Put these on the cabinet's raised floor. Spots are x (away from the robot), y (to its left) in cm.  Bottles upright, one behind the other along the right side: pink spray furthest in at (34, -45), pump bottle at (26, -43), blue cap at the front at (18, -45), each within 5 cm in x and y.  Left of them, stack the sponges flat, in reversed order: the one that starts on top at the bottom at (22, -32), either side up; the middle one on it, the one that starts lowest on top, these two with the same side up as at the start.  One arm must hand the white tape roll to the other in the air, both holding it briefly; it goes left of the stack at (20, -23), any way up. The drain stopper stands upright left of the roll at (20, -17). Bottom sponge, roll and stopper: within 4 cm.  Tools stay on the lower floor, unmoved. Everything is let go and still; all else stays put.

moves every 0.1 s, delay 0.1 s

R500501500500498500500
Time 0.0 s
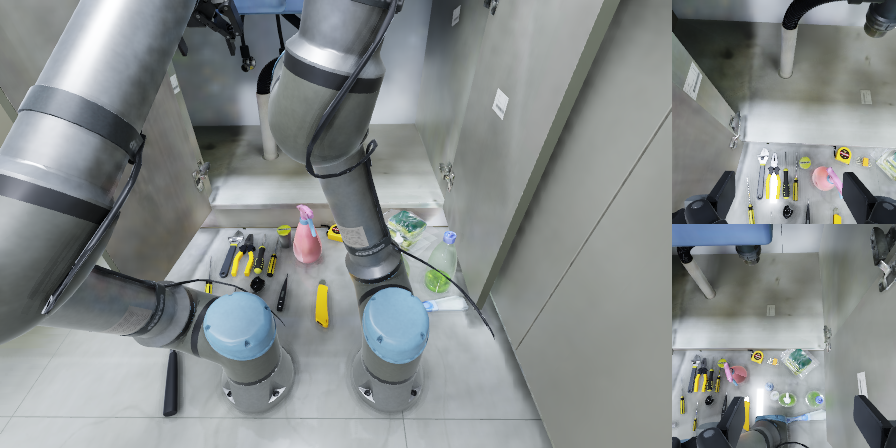C541 R541507403499588548600501500088 L438545429499588547600500502088

R499505501499493499500
R498511503498485499500
R496518506497477498500
R493525510497470498500
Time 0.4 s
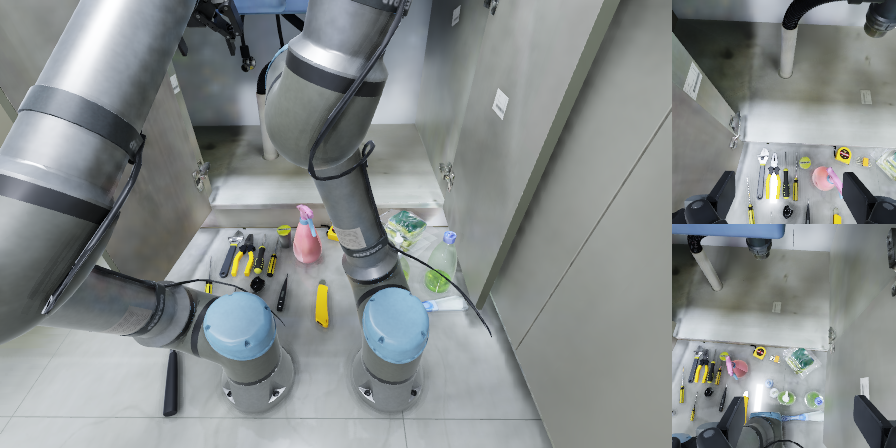C541 R540510404493589546599500516088 L438545429499588547600500502088

R491533514496464497500
R485541517496459496500
R479548520496456496500
R472555522497453496500
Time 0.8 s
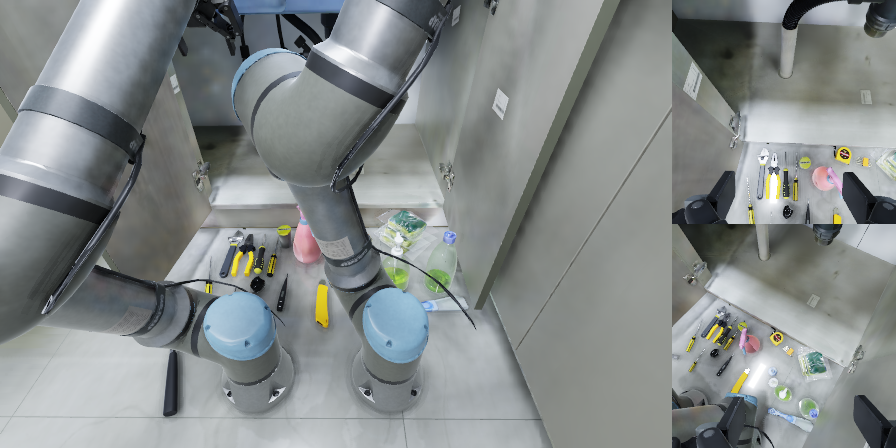C541 R536522409478591535583498556088 L438545429499588547600500502088

R465560523497451496500
R457565520497450496500
R451568516497451496500
R447569510498452497500
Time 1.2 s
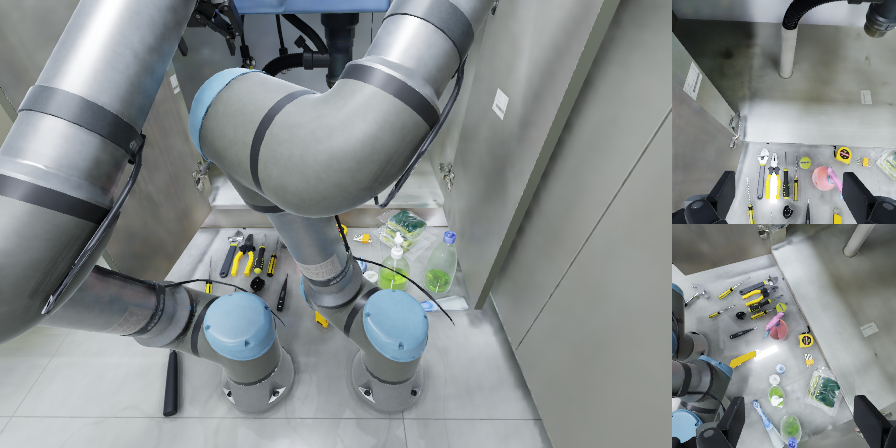C541 R523544416467594514535499594088 L438545429499588547600500502088

R446567504499455497500
R448563498499459498500
R453556493499464498500
R460547491499470499500
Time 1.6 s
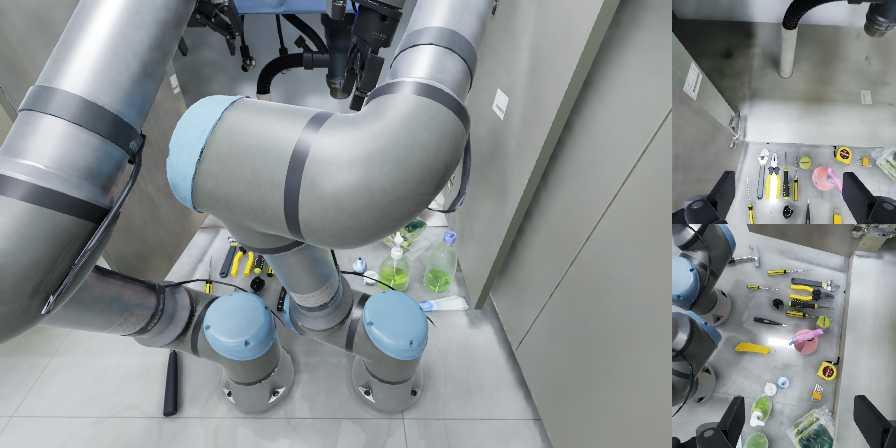C541 R501571417469595491474501597088 L438545429499588547600500502088

R470535491499478499500
R482522494499487499500
R493509497500494500500
R498503499
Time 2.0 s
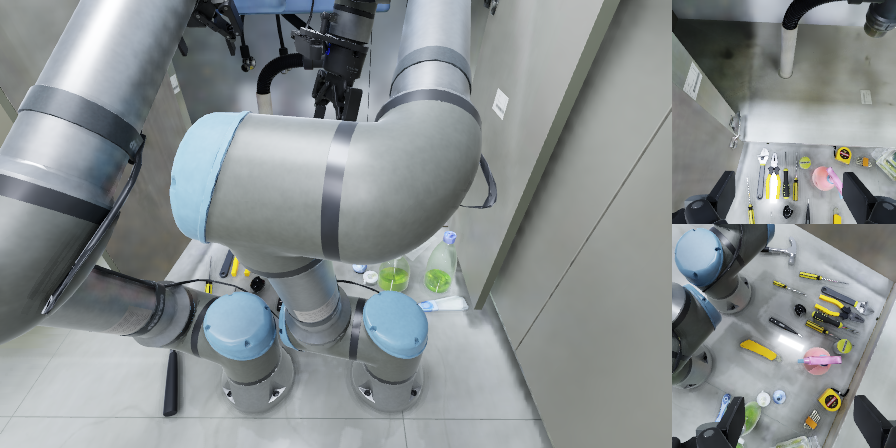C541 R493581415473595484455502589088 L438545429499588547600500502088

R500500500
hold
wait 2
R499513509498500502500
R495547528495501508500
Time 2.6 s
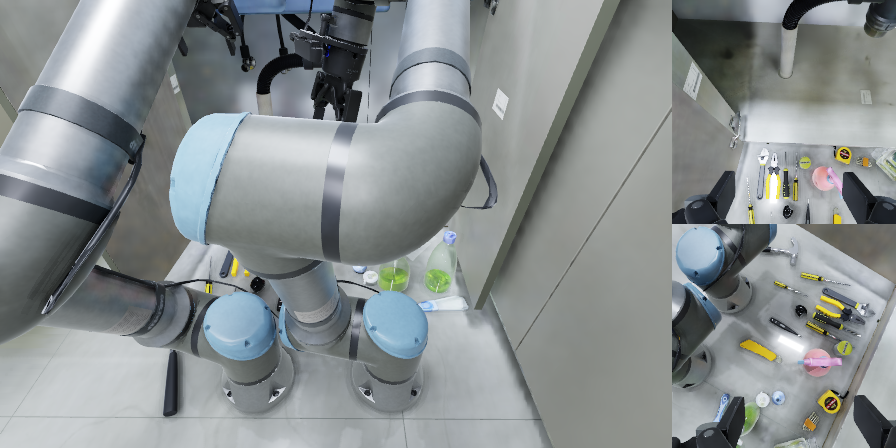C541 R493581415472595484454501589088 L438545429499588547600500502088

R490593545492502516500
R485626547490504522500
R481633533490505524500
R480616515491506522500
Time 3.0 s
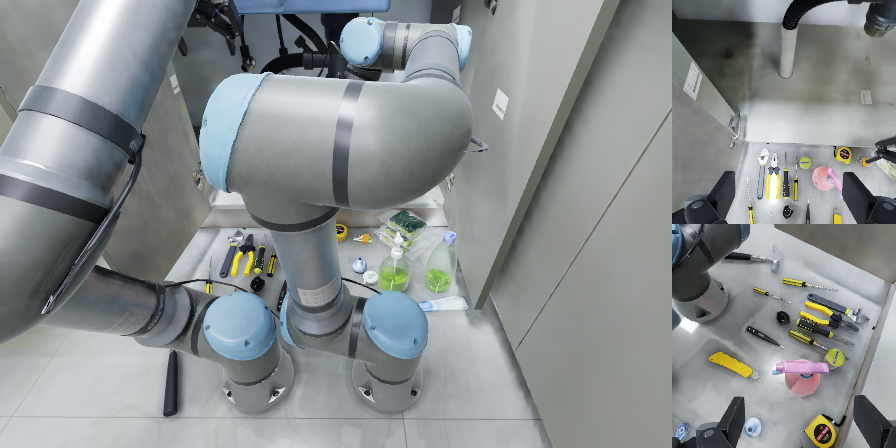C541 R488621431450583475457501590088 L438545429499588547600500502088

R485578503494505515500
R493535499497503507500
R499509500
R500500500
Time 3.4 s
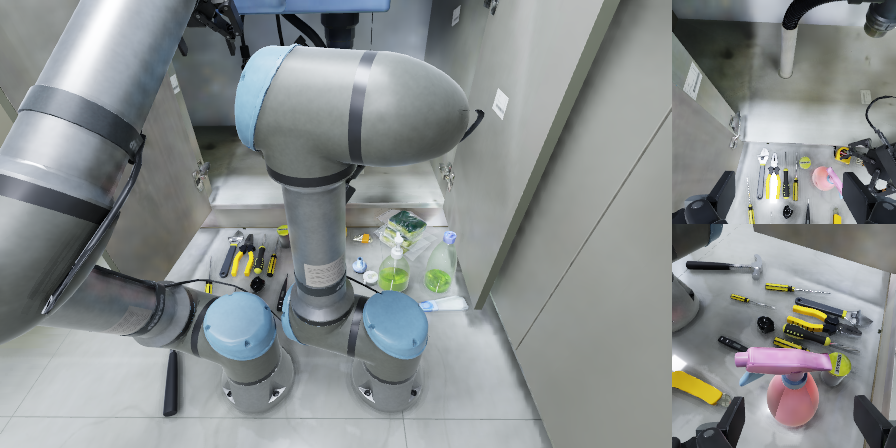C541 R485641431438574474461500592088 L438545429499588547600500502088

hold
hold
R497504498500500500460
R494508497500499500460
R491511496500499500460
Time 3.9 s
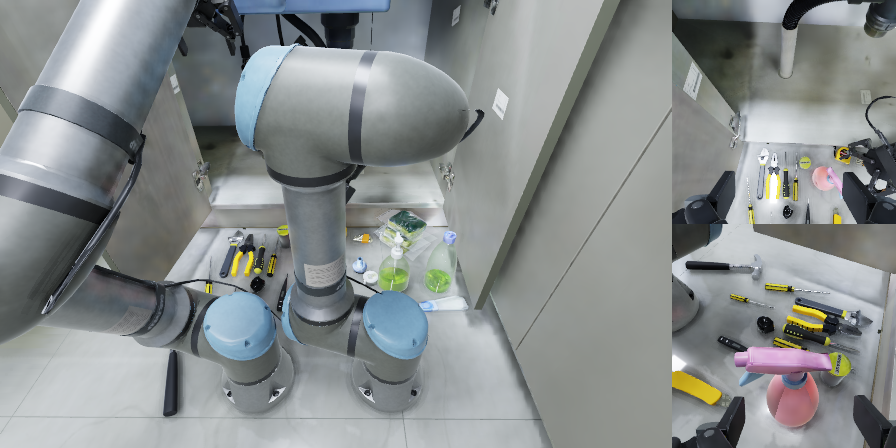C541 R484641431438574474461500592079 L438545429499588547600500502088

R491511497500500500472
R491511496500500500487
R491511496
R491511496
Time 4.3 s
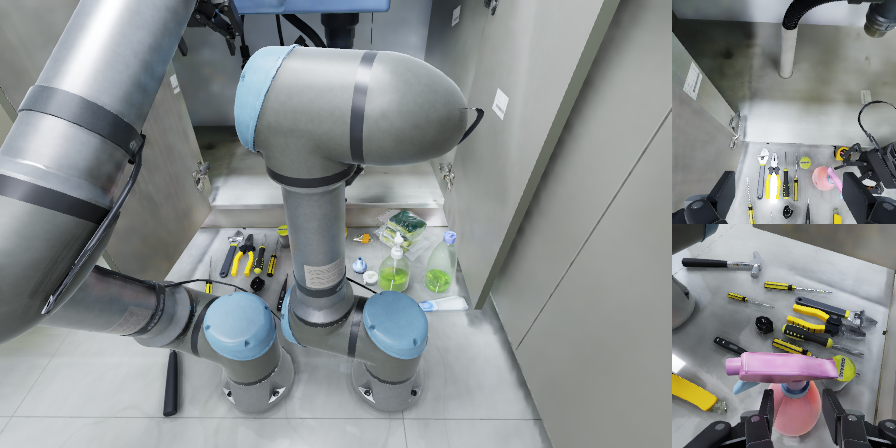C541 R481645430438574474461500592043 L438545429499588547600500502088

R491512496
R491512496
R491511496
R493508497
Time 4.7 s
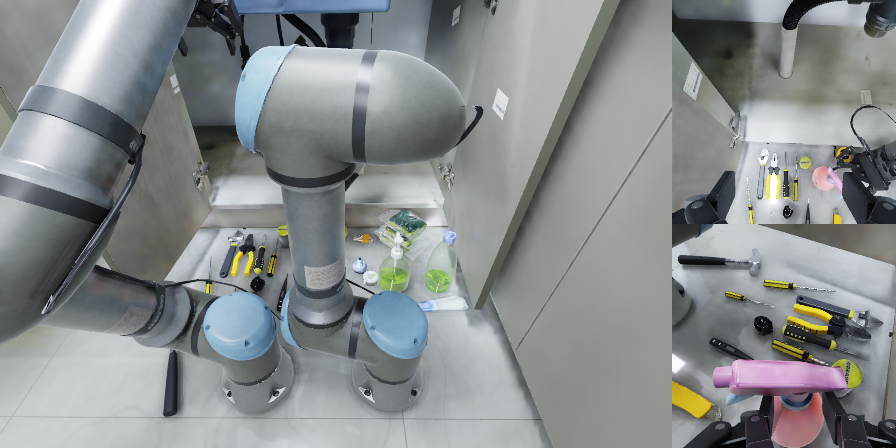C541 R478649429438574474461500592043 L438545429499588547600500502088

R495506497
R498504498500500500460
R499502499500500500460
R500501500500500500460
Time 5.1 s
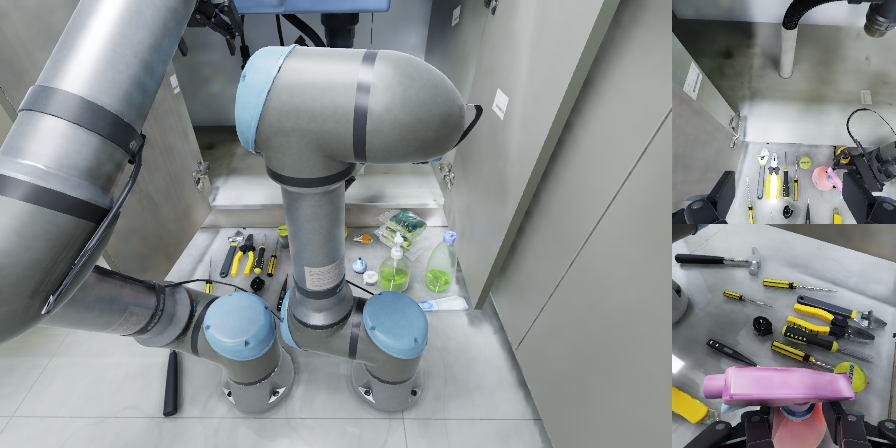C541 R476651428438574474461500592034 L438545429499588547600500502088

R500500500499500500466
R500500500499500500466
R500500500500500500466
hold
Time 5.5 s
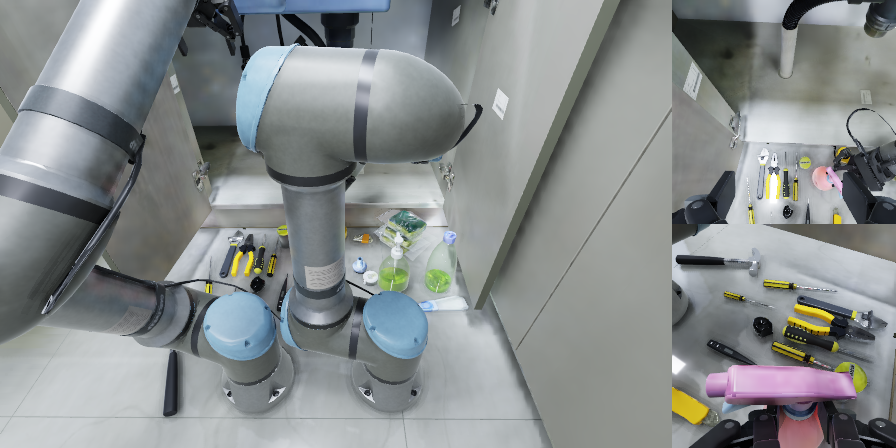C541 R476651428438574473461500592034 L438545429499588547600500502088

hold
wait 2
R500495499
R500489499
R500466500500508500490
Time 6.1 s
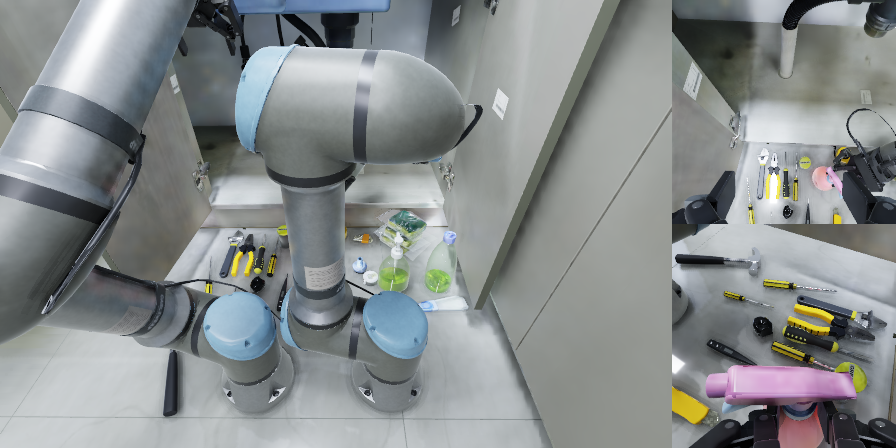C541 R476650428438574474461500592034 L438545429499588547600500502088

R500448502500516500490
R500435503500522500490
R500436503500522500490
R494443515500522500490
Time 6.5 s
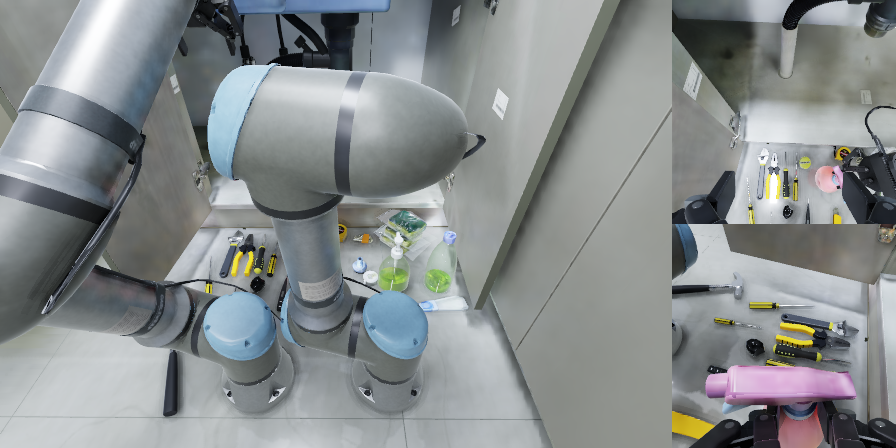C541 R476629428434574488482500598034 L438545429499588547600500502088

R488450527500522500490
R481458540500522500490
R479460545500522500490
R477462548500522500490
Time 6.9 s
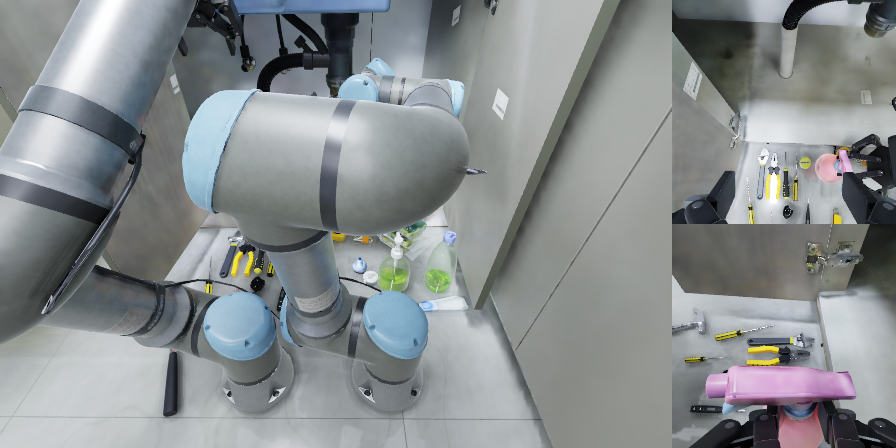C541 R472615438433574505507500600034 L438545429499588547600500502088

R477463548500522500490
R477463547500522500490
R477463548500522500490
R482469540500518500490
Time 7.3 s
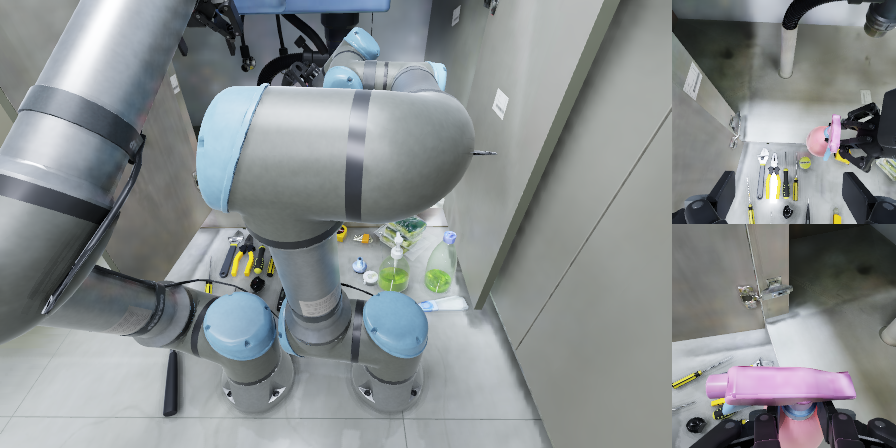C541 R463601456437574523535500594033 L438545429499588547600500502088

R485476532500514500490
R493487516500507500490
R496494507500503500490
hold
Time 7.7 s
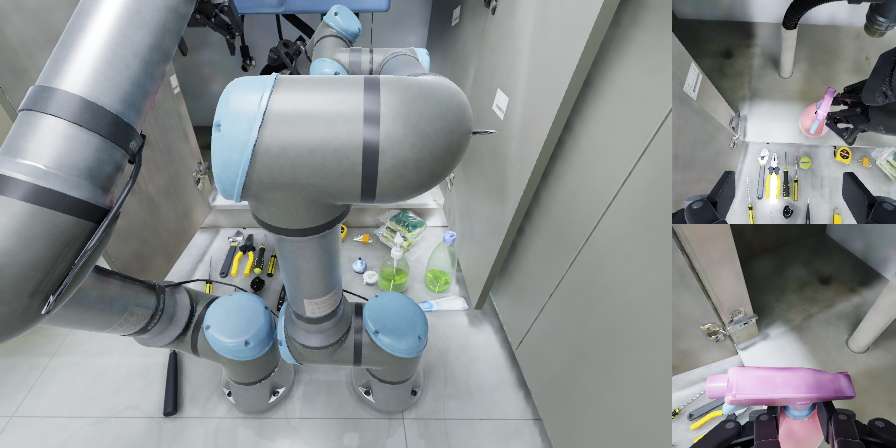C541 R459594466442574533549500587033 L438545429499588547600500502088

hold
R502500503500502500490
R509504508499505499490
R519509517497510497490
R530516525496515496490
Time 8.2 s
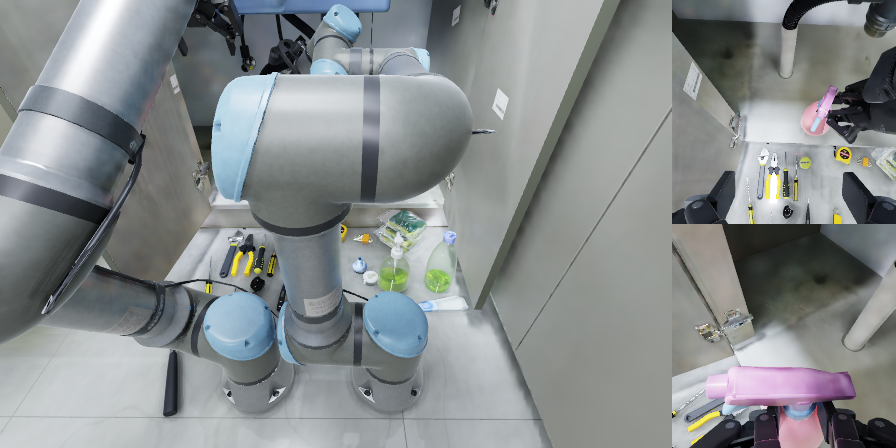C541 R461595468445576535554501584033 L438545429499588547600500502088

R539518532495520495490
R548521537495525495490
R557524541494529495490
R565523544495533495490
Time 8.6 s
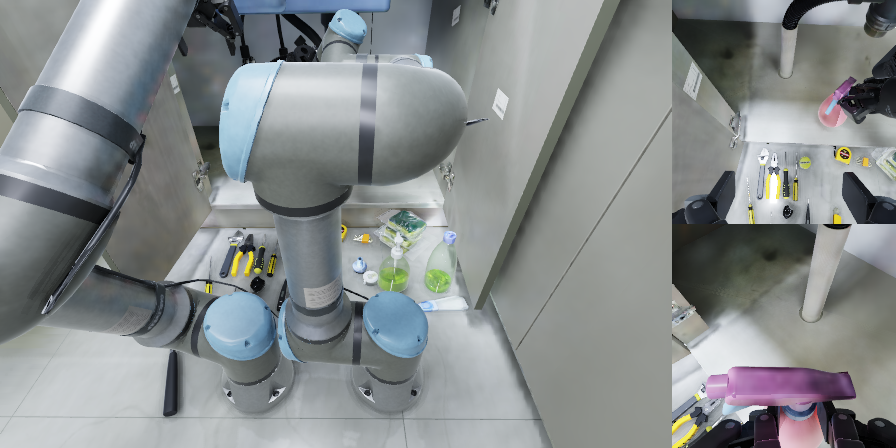C541 R475601479459581542573502568033 L438545429499588547600500502088

R572523544496535495490
R577521542498537495490
R581520539500539496490
R582518535501540497490
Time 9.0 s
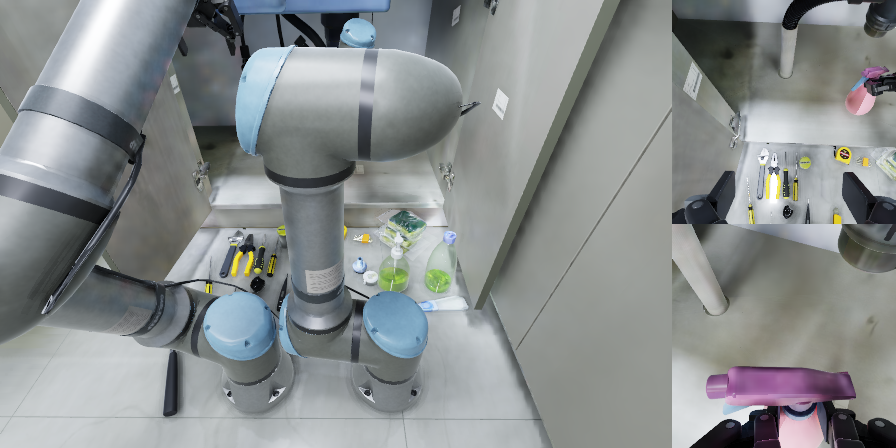C541 R502610495486585551596498529033 L438545429499588547600500502088

R582516530503540498490
R581513525505539498490
R577510520507537498490
R571508516507534499490
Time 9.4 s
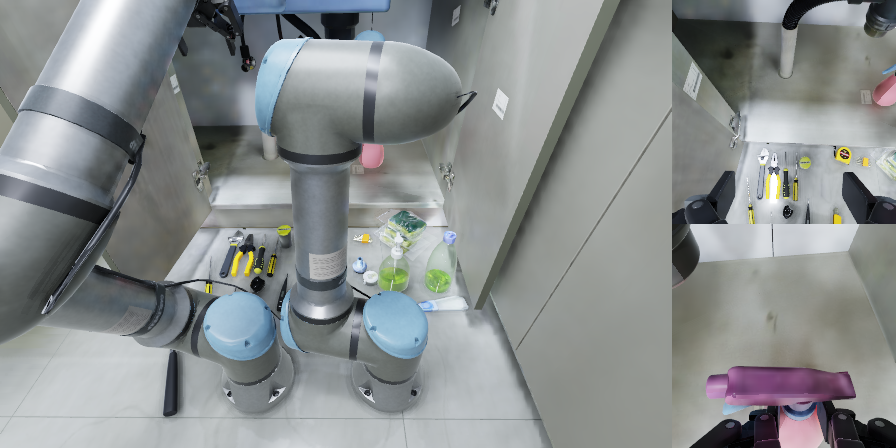C541 R532616505516582555598495479033 L438545429499588547600500502088

R564506511508530499490
R556504508508526499490
R545503504507522499490
R533503502505516500490
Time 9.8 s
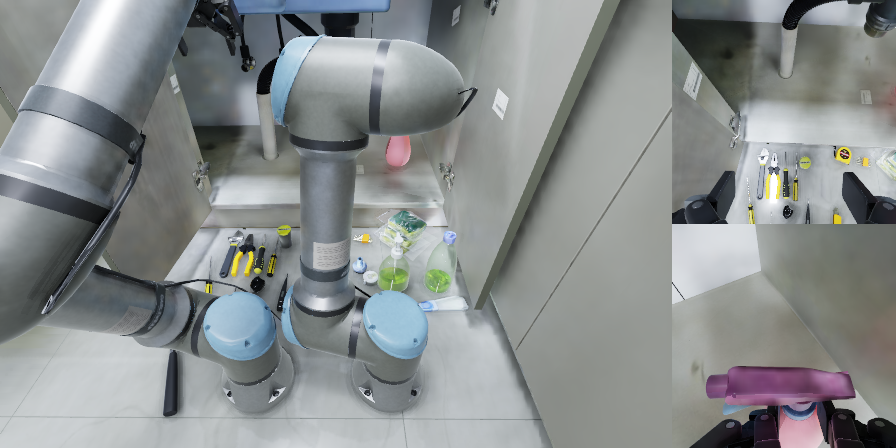C541 R554618509537576553583498444033 L438545429499588547600500502088

R520501501503510500490
R509500501502504499490
R502500501
hold
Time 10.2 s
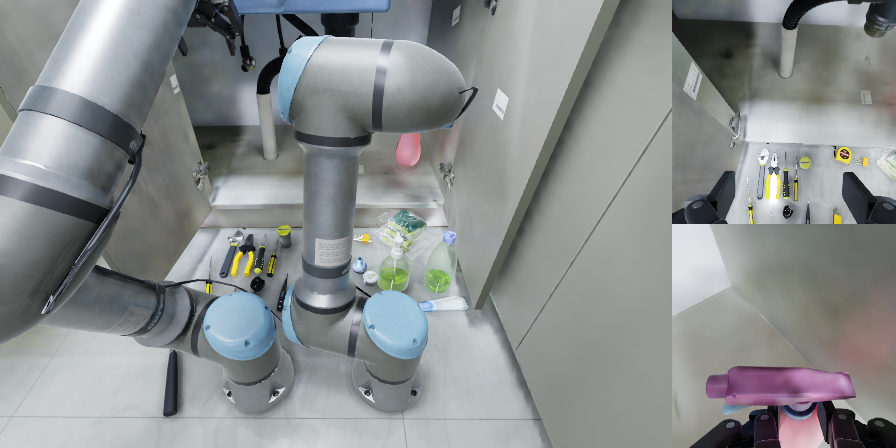C541 R561618510544574551576500435033 L438545429499588547600500502088

hold
hold
R500504500
R500507500499500501490
R501507500
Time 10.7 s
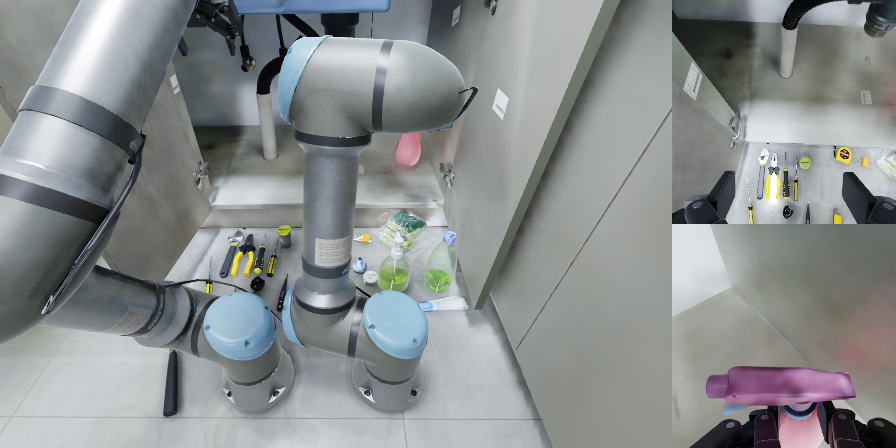C541 R561619510544574551576500435033 L438545429499588547600500502088

R501506500
R501502500501500500514
R500502500500500500511
R500500500500500500511
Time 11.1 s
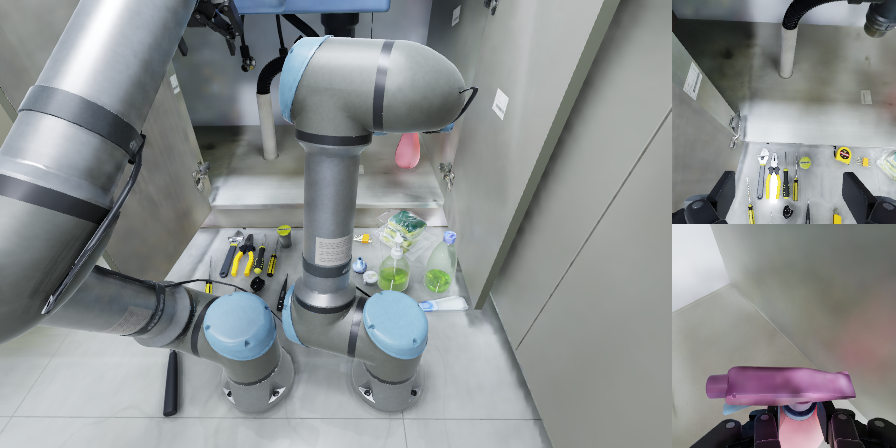C541 R561621510543575551576500435035 L438545429499588547600500502088

R500499500500500500506
R497496497
R495494494
R494494493
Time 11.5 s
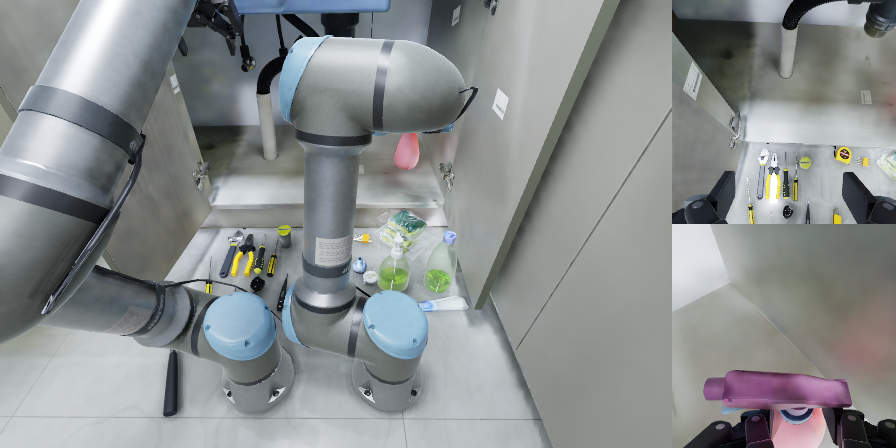C541 R561620509543575551576500435043 L438545429499588547600500502088

R490490487
R484485481
R485481484500500500507
R492482493500500500507
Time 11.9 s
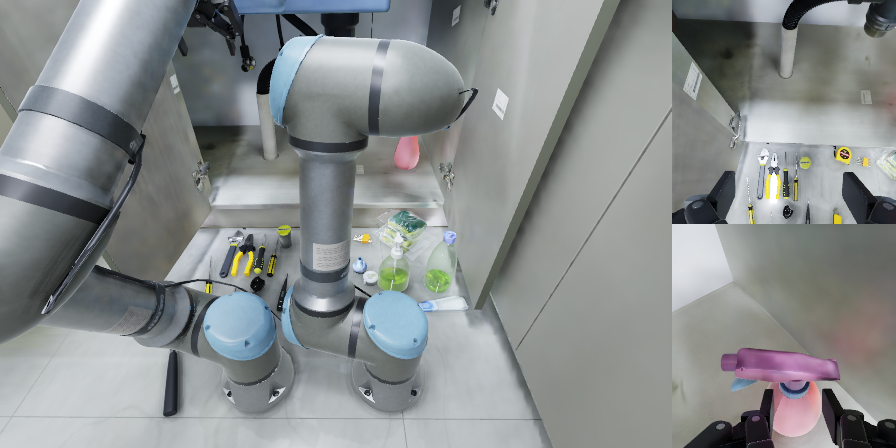C541 R556616503543575551576500435043 L438545429499588547600500502088

R498489499500501500507
R499493500
R499498500
hold
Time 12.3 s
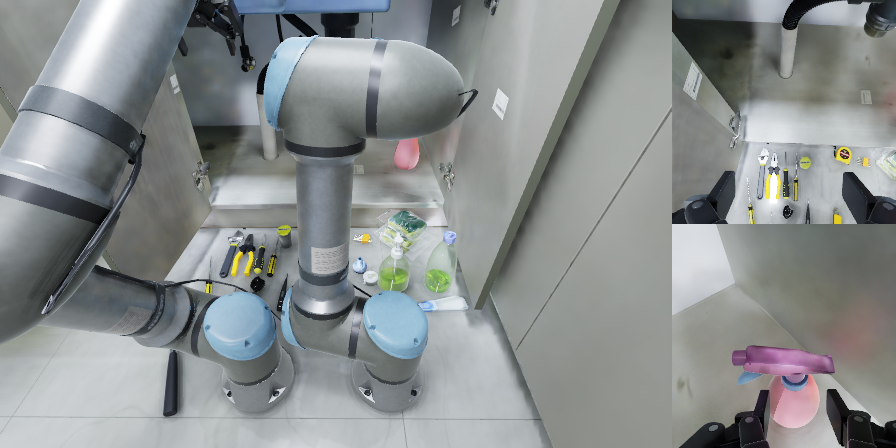C541 R555613503544575550576500435050 L438545429499588547600500502088

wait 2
R500501498499499500500
R500508493495498500500
R499518485490497500500
R499529476484496501500
R498536466480494501500
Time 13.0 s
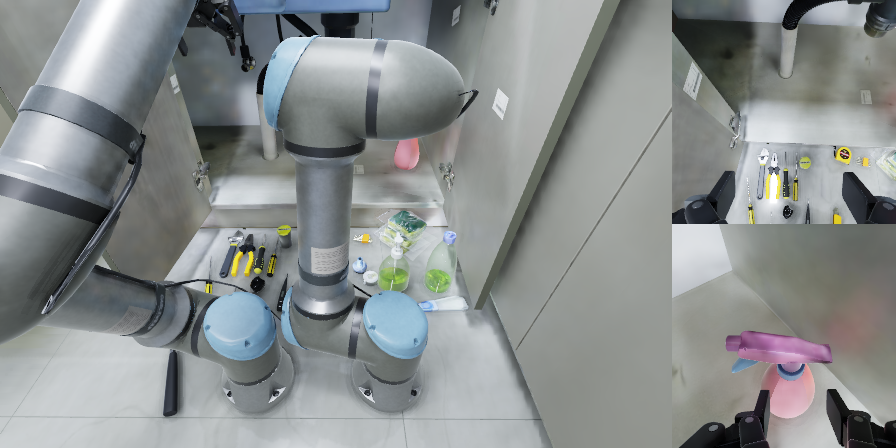C541 R555617500542579545577495437050 L438545429499588547600500502088

R497541457476493502500
R494544448473491503500
R492544440470490504500
R489542432468489506500
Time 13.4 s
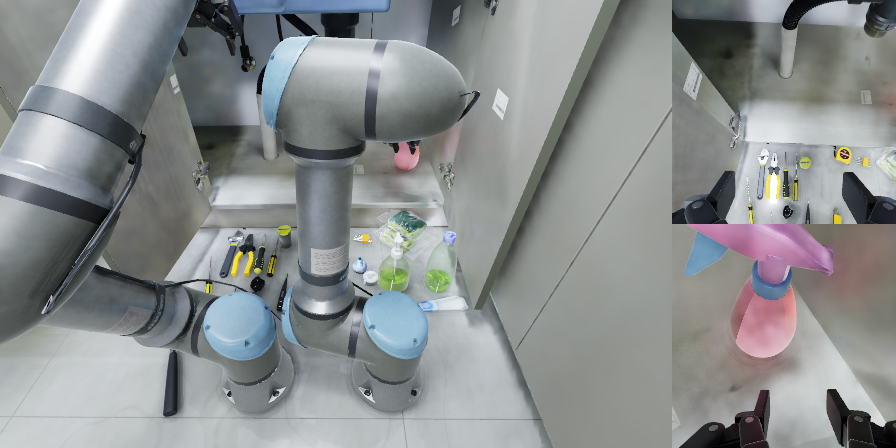C541 R553634481535592518584477451050 L438545429499588547600500502088

R487539426467489507500
R486533421467488509500
R484526418467487511500
R482518418467488513500
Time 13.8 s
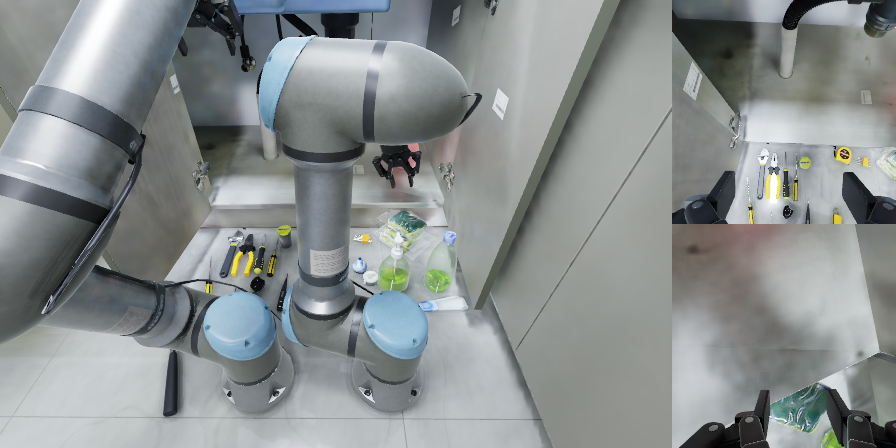C541 R548646456527596487592471473050 L438545429499588547600500502088

R481511420469489513500
R481505423471490514500
R483498428474490514500
R484494436476492513500
